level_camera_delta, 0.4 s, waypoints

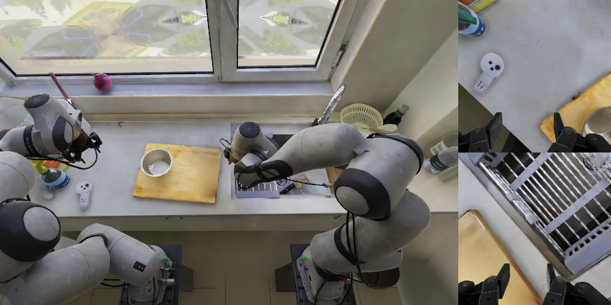R 22 1031 496, -12 99 10, 74 15 -65, 50. L -574 912 487, -4 100 1, 70 2 71, 66. Camera 1387, 0 88 48, 100 0 0

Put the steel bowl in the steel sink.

R348507507503492505501 L500500500500500500501
